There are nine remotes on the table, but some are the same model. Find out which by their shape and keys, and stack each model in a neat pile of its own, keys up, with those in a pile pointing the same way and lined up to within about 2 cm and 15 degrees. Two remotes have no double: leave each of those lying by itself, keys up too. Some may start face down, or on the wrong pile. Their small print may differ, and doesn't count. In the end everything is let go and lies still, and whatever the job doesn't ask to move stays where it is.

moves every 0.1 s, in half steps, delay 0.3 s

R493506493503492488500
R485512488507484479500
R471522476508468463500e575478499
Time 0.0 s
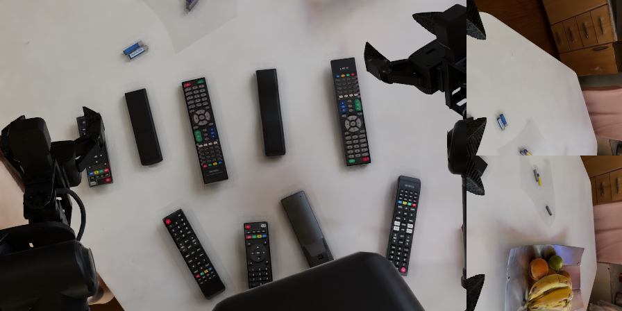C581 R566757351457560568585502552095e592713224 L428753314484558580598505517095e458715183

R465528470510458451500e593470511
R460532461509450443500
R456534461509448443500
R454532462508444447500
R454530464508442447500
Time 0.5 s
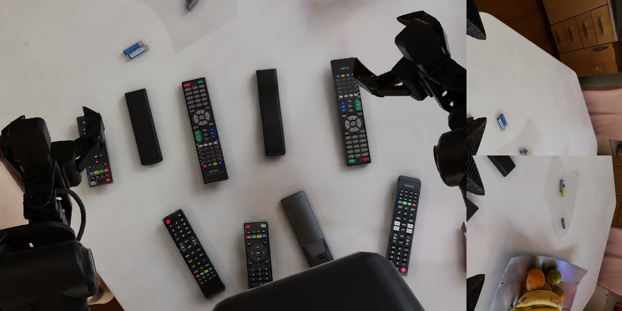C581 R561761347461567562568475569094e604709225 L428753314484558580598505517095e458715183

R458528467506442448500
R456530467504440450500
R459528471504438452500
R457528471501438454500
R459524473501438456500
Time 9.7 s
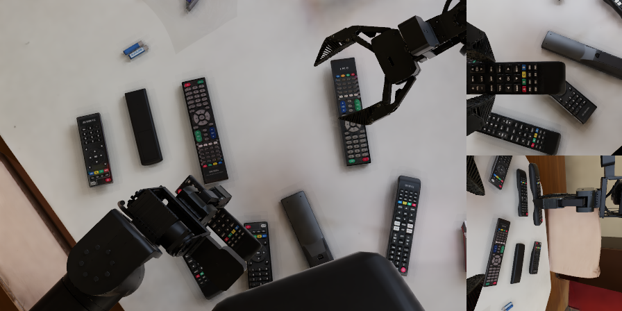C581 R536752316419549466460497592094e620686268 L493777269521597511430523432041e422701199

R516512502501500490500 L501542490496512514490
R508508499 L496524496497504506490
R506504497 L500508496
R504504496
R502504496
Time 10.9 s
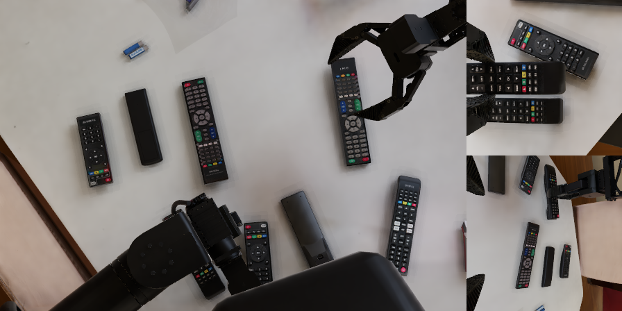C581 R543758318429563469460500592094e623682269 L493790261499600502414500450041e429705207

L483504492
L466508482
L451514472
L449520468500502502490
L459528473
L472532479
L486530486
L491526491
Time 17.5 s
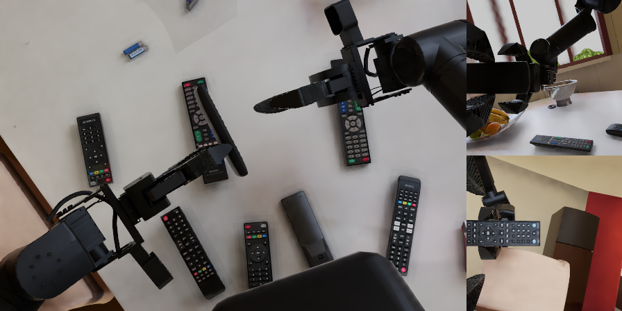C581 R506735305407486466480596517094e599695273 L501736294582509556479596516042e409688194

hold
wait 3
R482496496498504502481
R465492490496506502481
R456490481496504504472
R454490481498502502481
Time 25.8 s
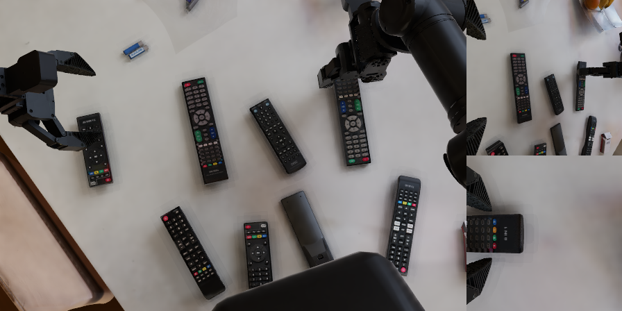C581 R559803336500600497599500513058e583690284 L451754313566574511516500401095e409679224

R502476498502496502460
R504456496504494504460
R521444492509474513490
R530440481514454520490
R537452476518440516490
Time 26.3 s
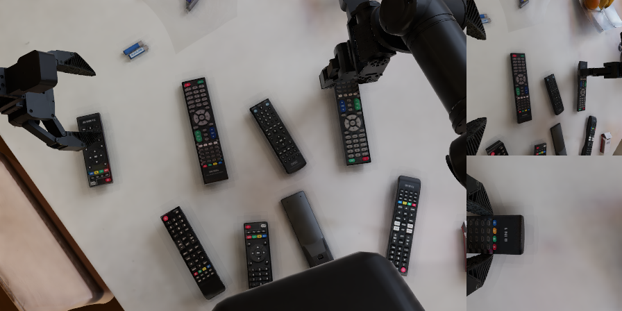C581 R558800336499600498599501515048e587690283 L451754313566574511516500401095e409679224

R532470467521432512490e620452474
R517480462521426509490e601444480
R515486459522424503490
R496488463524424503490
R488490462524426501490
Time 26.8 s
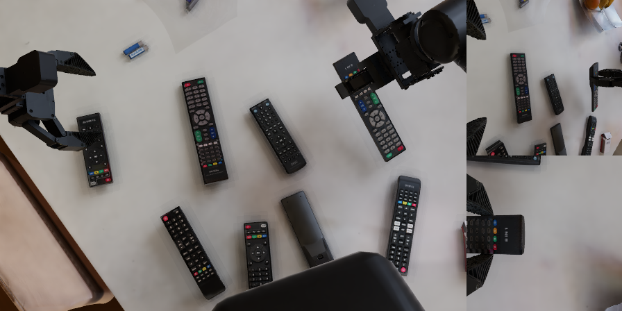C581 R560787332481598508580511559048e612686275 L451754313566574511516500401095e409679224

R483494460523426497490
R476496461523426495490
R468496464521426494490
R464498464521426492490
R456500467521426490490
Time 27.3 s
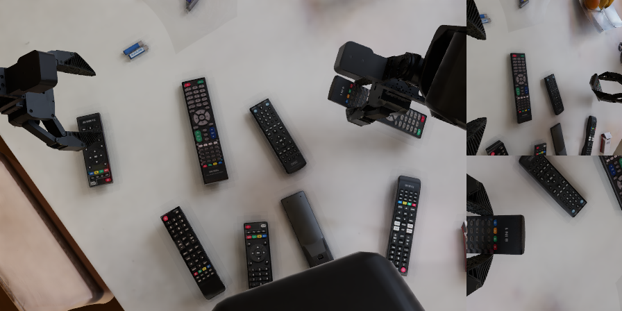C581 R557785324473595513524493597048e626675272 L451754313566574511516500401095e409679224

R452502464520426488490e489506507
R441502467520426488490e480512512
R436504464518426488490
R430506464514426486490
R429506474514426484490
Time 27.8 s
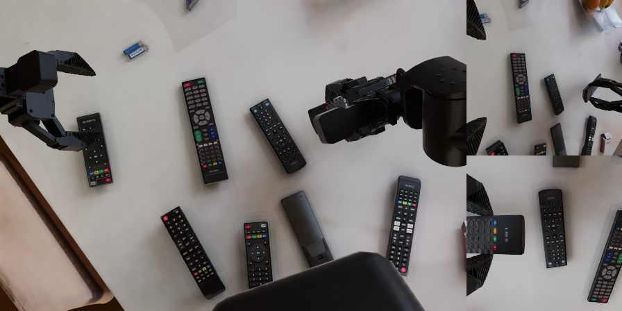C581 R547785317472595513457475587048e625673274 L451754313566574511516500401095e409679224

R418506474510424481490
R414506476509424479490
R402504480506426481490
R397506482501428478490e372514547
R399506486496436479490e358514540
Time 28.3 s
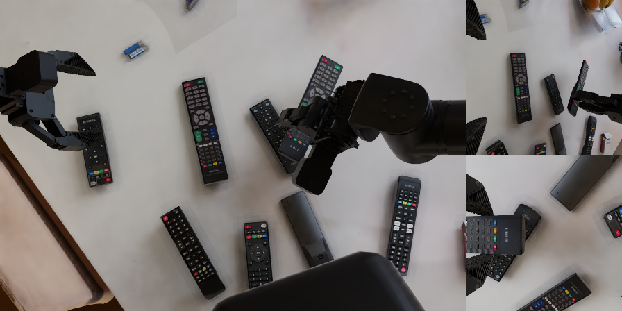C581 R530787307480598507409479537048e612676282 L451754313566574511516500401095e409679224

R398506490494448481490
R426506495496466485490
R446504498497480490490
R478504501499492494490
R490502501
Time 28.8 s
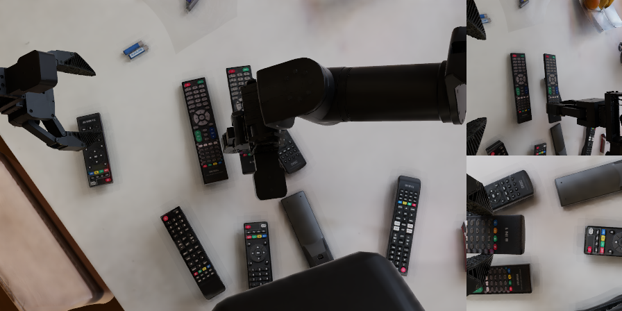C581 R508789302497600497401497483048e583679292 L451754313566574511516500401095e409679224

hold
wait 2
R482504498
R462508496
R445514490
R439520489498498502490
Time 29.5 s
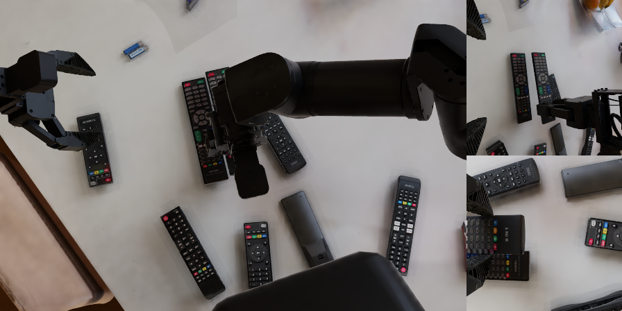C581 R503790303501600496403501478048e570679292 L451754313566574511516500401095e409679224

R453528490
R469532492
R487530494
R495524495
R498514496498500500522
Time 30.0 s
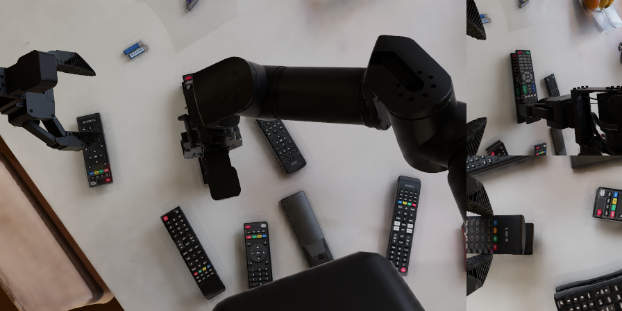C581 R492795302500600495403499477048e559681289 L451754313566574511516500401095e409679224

R502510496498500498522e497514488
R505506495500500498520e503514490
R497502492498502502510
R500500496
hold
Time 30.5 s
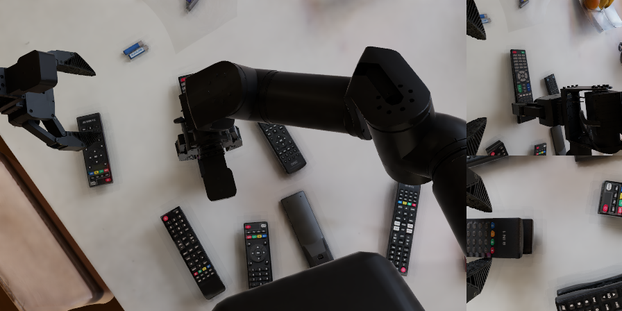C581 R491799301502600496403500476063e555684286 L451754313566574511516500401095e409679224

hold
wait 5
R502476496
R505452495
R529432479502498502510
R555424460502494500510
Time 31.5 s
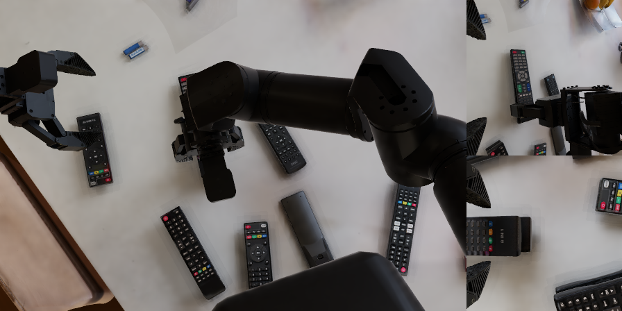C581 R491798301501600495403500477069e557684286 L451754313566574511516500401095e409679224

R588440434500492500523
R600456423498492502518
R615474411496490500513
R618484407496490498505e618504470
R618496401494490497500e611506461
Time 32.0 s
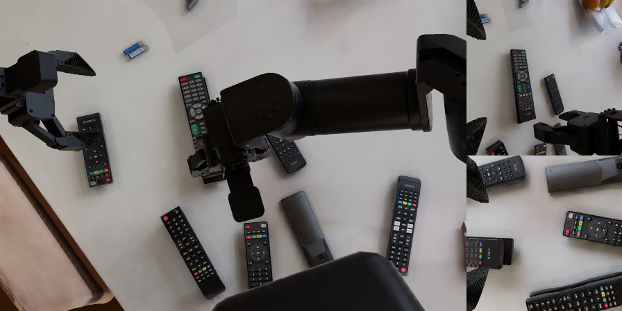C581 R503783291501600496404500473085e579681291 L451754313566574511516500401095e409679224

R615504399492490499500
R603528411492490497500
R588548422492492497500
R552552450494496497500
R526550471
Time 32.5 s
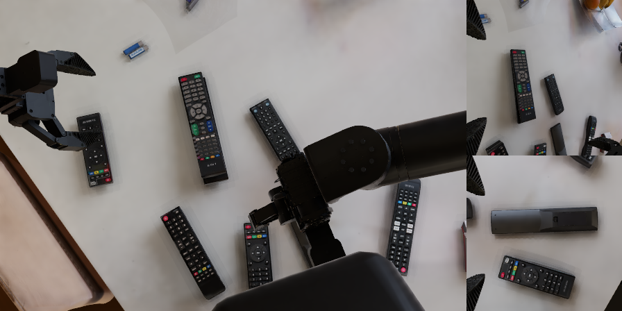C581 R531781269503600494407500463094e605680284 L451754313566574511516500401095e409679224

R505530493
R503512492
R498502496
R498502496
R500502496
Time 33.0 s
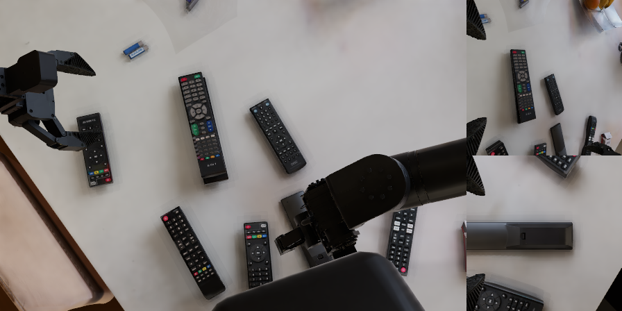C581 R540790261504600491408500461094e610682280 L451754313566574511516500401095e409679224

hold
hold
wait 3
R498522498502500500483
R498544496502500500483
R503554490500500500476
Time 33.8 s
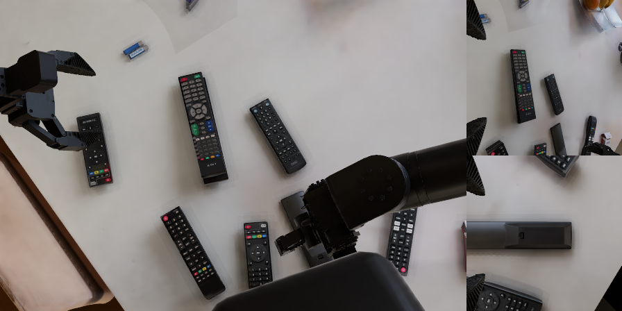C581 R540791260504599491408500461094e610683280 L451754313566574511516500401095e409679224

R503554492500500500483
R503542494500500500483
R501530494500500500489
R500516496500500500460
R500506498500500500460
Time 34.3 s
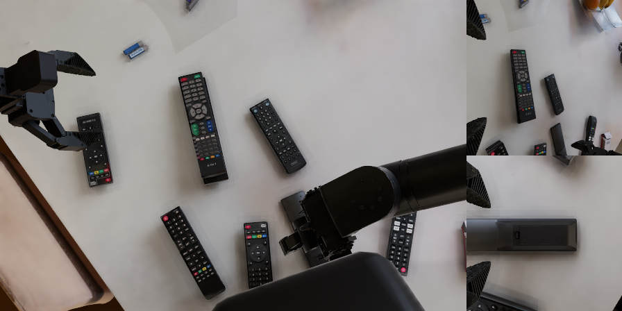C581 R540801260503600492408500461068e607686279 L451754313566574511516500401095e409679224

R500500500500500500460
R500500500500500500460
R500476502500502502460 L502500498498498498500
R497452506502504504460
R487422529504512521490 L519496492485482488500
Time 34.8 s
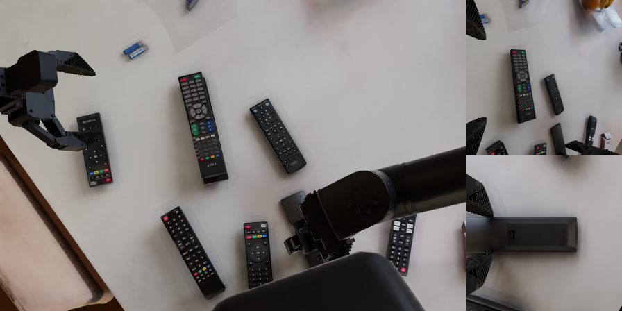C581 R540804259503600492408500461048e607687278 L451754313566574511516500401095e408679224

R476402550506520537490 L538490486474468479500
R478406570506526549490 L551486478467462472500
R475416576506530555490 L557484474462458467500
R483430579502530555490 L559486475456458467500
R481436572499528556490 L559486475456462467500
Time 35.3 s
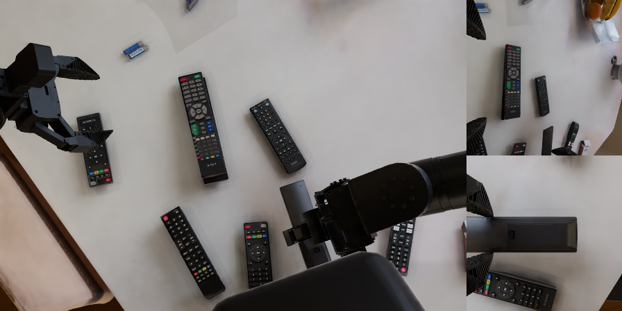C581 R535788264483598494406482470048e618679276 L456752312572568513531485406095e408679222

R483442573495528556490e547466459 L561484477454464464500
R486446571493526556490 L561484477452466464500
R486450571492524555490 L561486479452470464500
R484452569489520557490 L559486479450472464500
R481450572487518559490 L561486479448472462500
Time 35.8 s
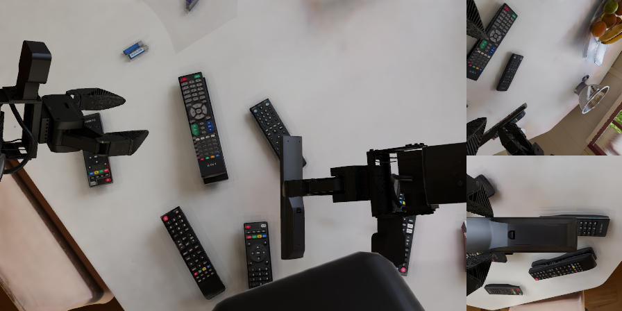C581 R527770282434575503425434492048e634667268 L471748306585550518549440437095e409684218

R477452572487516559490 L563486481446474461500
R476450572487512561490 L569488480444480461500
R474448569485508561490 L573488482444482461500
R474456563486506553490 L574492489452486466500
R475462558489504545490 L573498492459490471500
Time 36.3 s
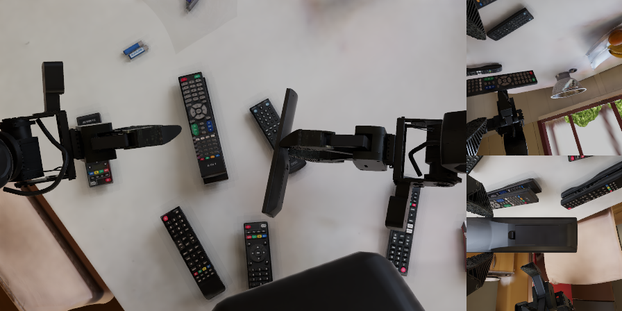C581 R521754300404524511477403512048e631672268 L489743300594527521530405490095e418693219

R484476536495502526490 L563500499476494483500
R489488521499502510490e480520502 L548504502489498491500e515508508
R495490509 L524500505e499498506
R498494504 L508504499
hold
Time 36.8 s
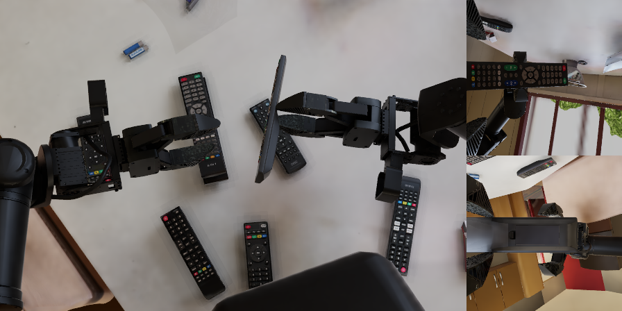C581 R517747310401495513508403521048e619682273 L504742299596515522511403520095e428700221

R498496502
R498496502
R500496502
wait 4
L520506504500500500485
L541510509498500500485
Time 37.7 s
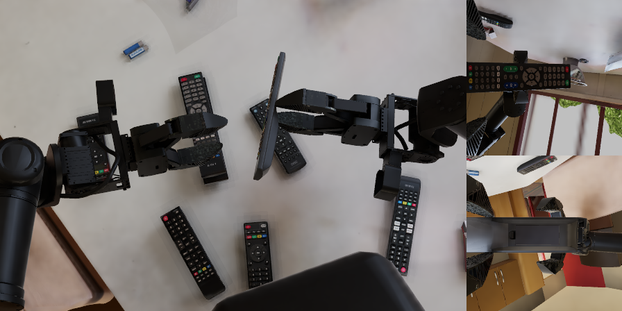C581 R517746311401493513509403521048e619683272 L506742299596514522510403521095e428700223

L555512508498502500476
L553510508498502500482
L541510507500502500481
L532504506500500500487
L516502502500500500460
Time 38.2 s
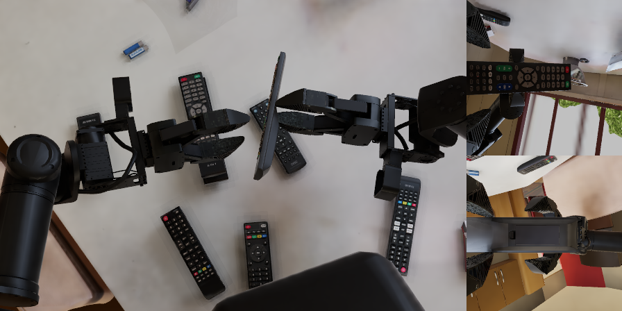C581 R517746311401493513509403521048e619683272 L515744302596515522510403522072e432701224

L508500497500502498460e496496504
L504500498500502500460
R498498500 L502500498500500502460
R498498500500500500521 L502500498500500500460
R498500500500500500521 L502500496500500500460
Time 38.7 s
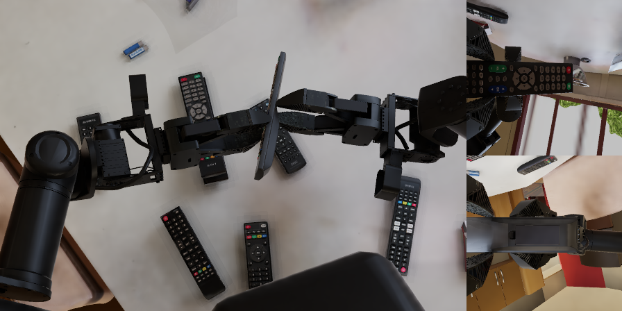C581 R517746311401494513509403521048e619683272 L519745303597514522509403521048e434702226

R527502495496498498531 L485504494499500506490
R555508490493498493521 L465506492501500510490
R559522491472500479526 L436530495502498536490
R546528485453498468518 L424550495501496559490
R528524487443498467512 L421554501504496569490
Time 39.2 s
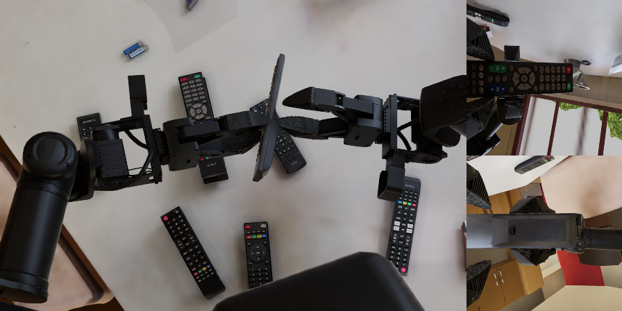C581 R519745310401494512509403523072e620682272 L517746302596517522512403522048e432701224

R517528492440500465505 L430560500504498573490
R509530491435502466500 L435556504501500575490
R509532491435504468500 L439560505501500575490
R509538489433508468500 L440558511501502575490
R509542491432510466500e508488499 L442560513499502576490
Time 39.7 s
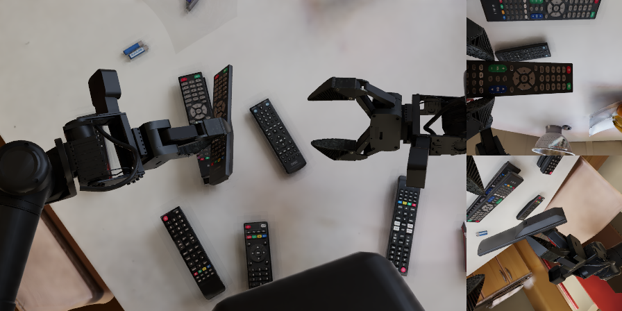C581 R527753307404527507484426565094e627674272 L497762302570567524563426522048e424699218

R509538491437510470500e504494500 L452556517500500570490
R509532495442512475500 L458554517499500562490
R509528495460508481500 L471546511497500542490
R504516496475504489500 L481538510499500526490
R502510496487502494500 L487520505498500514490
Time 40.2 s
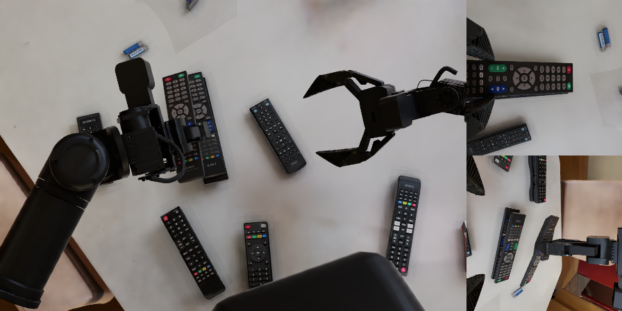C581 R530765306417554488479488597094e628671273 L478780305506597523597488523048e429700223

R502506498 L498506500
R502504498
R504504498
R502504498
R502502496
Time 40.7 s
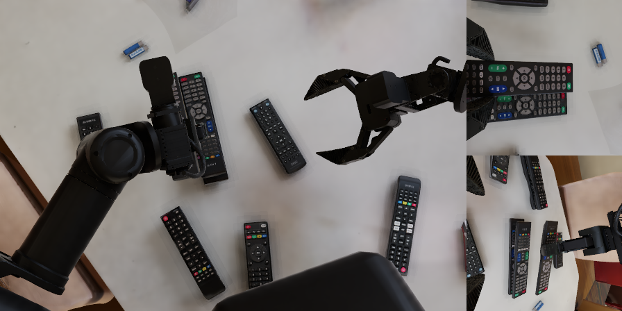C581 R530766306419556484481500598094e627671274 L476785306495597522597500523048e434701228

hold
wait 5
L526504505
L551510510502498500490
L563522509
L558532505
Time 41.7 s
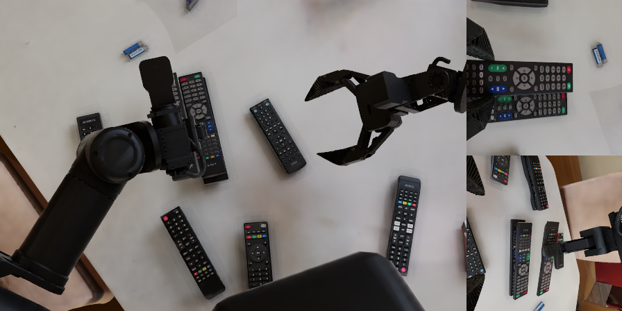C581 R531767305419556484480500598094e627671274 L476785307494597522597500523048e435701228

L534536500
L516534500
L500522498500498500523
L500508498500498500523
L500502500500500500521
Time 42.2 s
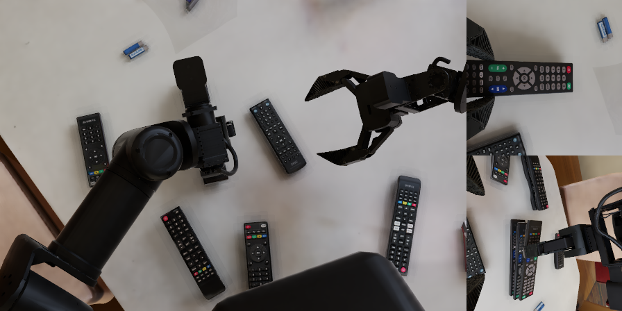C581 R531767305419556484480500598094e627671274 L488790309495597523597500523048e443704231

L500502500500500500510
hold
hold
hold
L495478495
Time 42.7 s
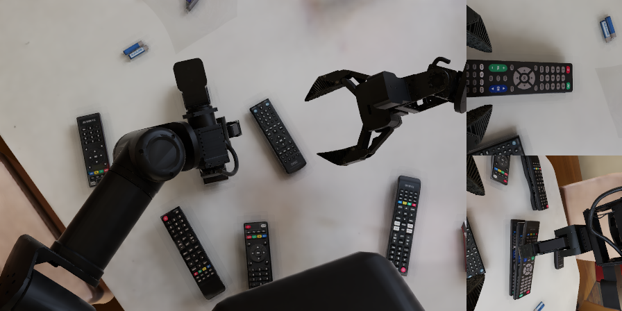C581 R531767305419556484480500598094e627671274 L488792309494597523597500524070e444704231

L491454491
L447454486502500498509
L406466481502500496509
L368490478500498500522
L365504480500500500518
L366516478498500500513
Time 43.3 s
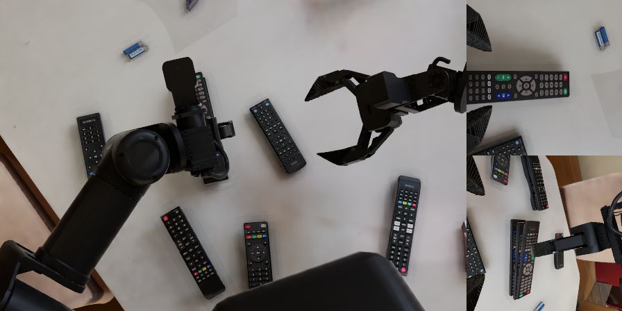C581 R531767305419556484480500598094e627671274 L479784306496597524597499524076e436702227

L361518480498500502506
L375516485
L387514487498500504500
L423514491e485488494
L444514493498502504500e494496497
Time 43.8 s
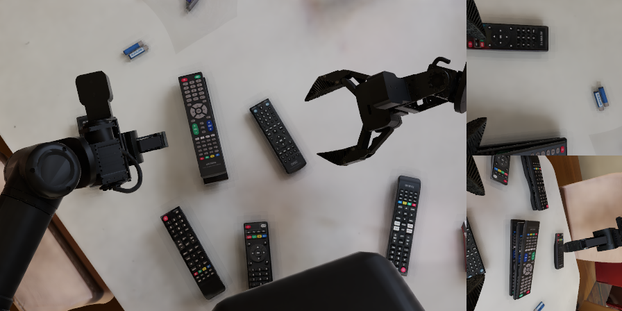C581 R531767305419556484480500598094e627671274 L450787301497597523597498523095e421695219

L478510495
L494504497
hold
hold
hold
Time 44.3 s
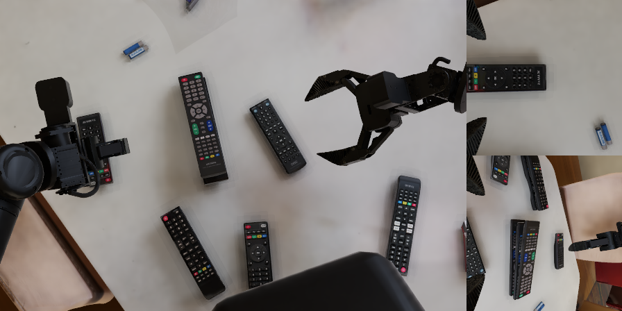C581 R531767305419556484480500598094e627671274 L435791299495598521598500522095e417692218

hold
L497520506500498500483
L495542511500498500483
L497552510500498500475
L497552510500500500482
L497542508498500500481
L497530506498498500487
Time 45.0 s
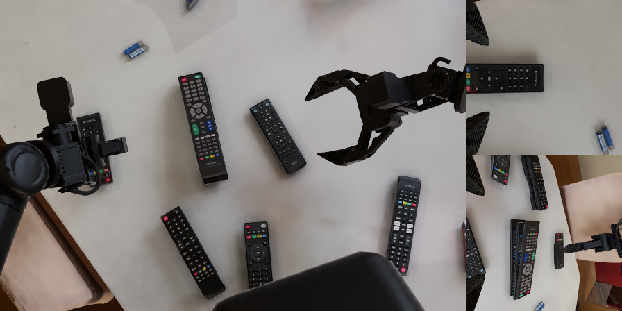C581 R531767305419556484480500598094e627671274 L435796301495598522597500523081e419693220

L497514506500498500460
L500506502500500500460
L500500502502500500460
L500498500502500500460
L501474490500508498460
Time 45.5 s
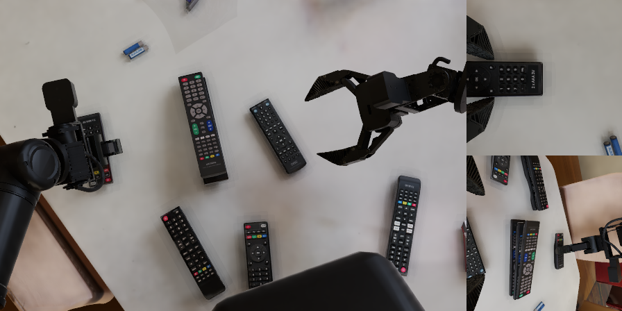C581 R531767305419556484480500598094e627671274 L434803302495598521597500523049e422695224

L502450486498516496460
L507444475499540494490
L518446466501560490490
L521458454501570494490
L526466453502572498490
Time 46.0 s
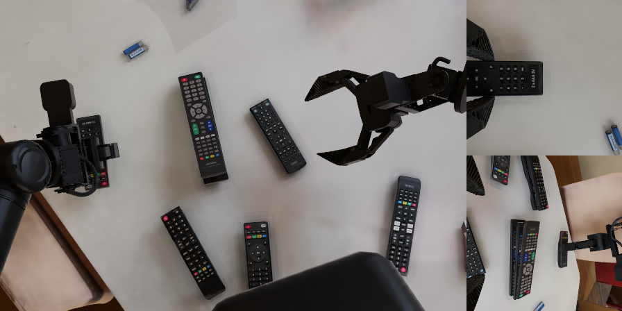C581 R531767305419556484480500598094e627671274 L435797300500598521599497513046e418692221

L538474450504574498490e468464482
L540478448504574500490e470466480
L546484447504574500490
L548484449506576501490
L548486447508576501490
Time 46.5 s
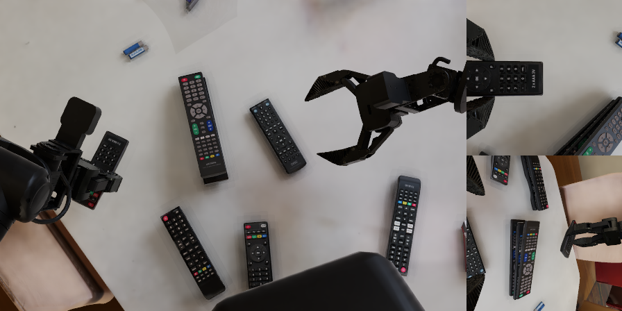C581 R531767305419556484480500598094e627671274 L443788287517597516584494446046e407680217

L552488448508574501490
L555490446508574501490
L556488448508574501490
L556490448508574503490
L558492450508576503490e500496502
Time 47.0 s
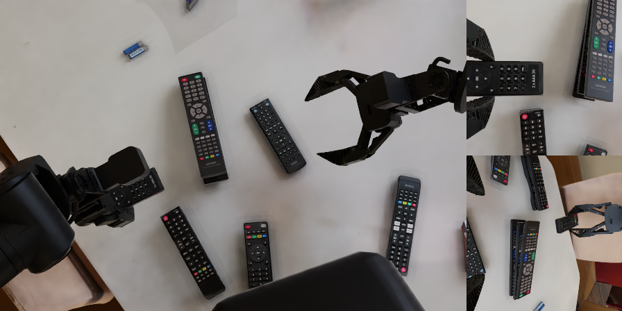C581 R531767305419556484480500598094e627671274 L454785277524597510538500407046e402673215

L562492449506576501490e503502508
L566494449506574501490
L566496451506574503490
L568496454506574503490
L572496456504576502490
